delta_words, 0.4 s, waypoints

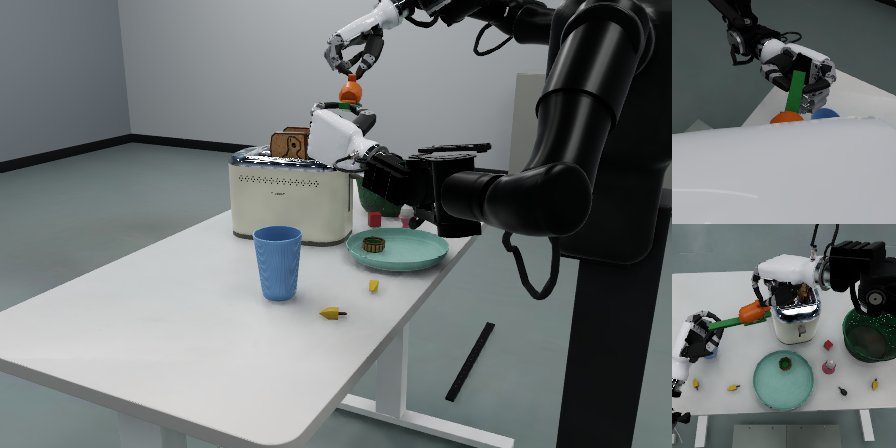R 30 104 1160, -3 62 -79, -99 -11 -5, 0, tips -44 130 180, -48 155 199, -49 123 148, -68 130 137, -88 137 128. L 14 139 1065, 19 -52 83, -98 -11 16, 14, tips 36 116 189, 39 168 199, 43 125 148, 65 130 141, 85 134 133. Camera 403, 0 31 95, 100 0 0

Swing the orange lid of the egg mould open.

R left 3 up 20 near 26 tipaway 0t500500500i500500500 L tipaway 0 close 14i500500500
